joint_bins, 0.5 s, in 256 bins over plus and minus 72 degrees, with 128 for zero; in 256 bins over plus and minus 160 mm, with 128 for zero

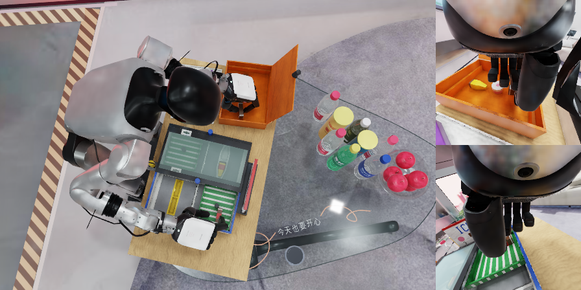R joints 4 -26 -32 -28 -30 -6 5, 210 -220 264, 25 49 -83, 96 -24 15, 30, tips 6 91 209, -10 169 199, -14 78 131, -32 79 122, -52 87 115. L joints -27 23 -10 -30 67 43 -26, 241 170 218, 3 -50 -86, -98 -17 7, 14, tips -58 -103 196, -69 -159 185, -50 -79 119, -66 -79 108, -83 -83 96. Camera 234 -315 1457, -4 27 -96, 99 16 0

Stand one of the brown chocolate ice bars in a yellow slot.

128 128 128 128 128 128 128 87 128 128 128 128 128 128 128 128 128 128 128 128 128 128 128 126 141 125 105 137 128 101 0 128 128 128 128 128 128 128 128 128 128 128 128 128 128 128
